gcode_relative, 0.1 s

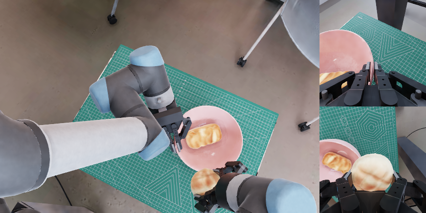R 336 -118 211, 4 34 -94, -98 20 3, 64. L 411 -1 91, -40 -53 -75, -67 73 -16, 6. Camera 224 -47 951, 30 16 -94, 47 -88 0

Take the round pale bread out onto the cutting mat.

T1 G91 G1 X0.1 Y-1.9 Z-14.8 A0.4 B-0.2 C0.4 S24.4
T2 G91 G1 X0.0 Y0.0 Z0.0 A0.0 B0.0 C0.0 S0.0
